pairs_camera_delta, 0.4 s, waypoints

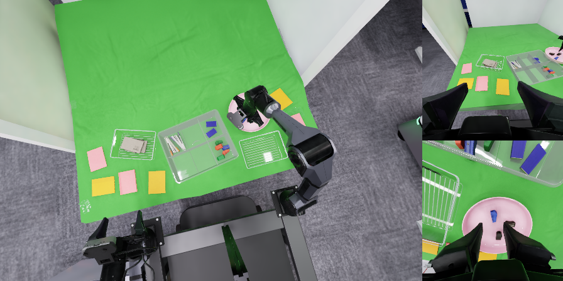R 154 -108 846, 1 20 98, -65 -74 16, 40. L -284 245 592, -18 -70 69, 98 -18 8, 100. Camera 884, 0 -22 -97

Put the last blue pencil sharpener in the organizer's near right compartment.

R: position x=+8 y=-4 z=+24 rotation rx=-1.1 ry=-0.6 rz=-1.4 grip=+1 | L: position x=+0 y=+0 z=+0
